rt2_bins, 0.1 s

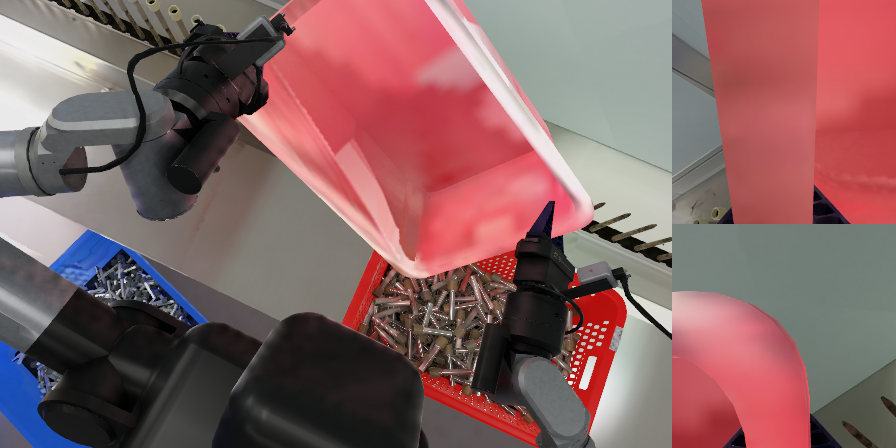R 467 -244 438, 99 6 -10, -2 -75 -66, 23. L 451 269 590, 84 8 -53, -26 -81 -53, 25. Camera 144 -3 1217, 19 9 -98, 43 -91 0

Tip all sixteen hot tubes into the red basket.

0 129 138 127 127 132 133 255 122 138 126 128 132 132 255
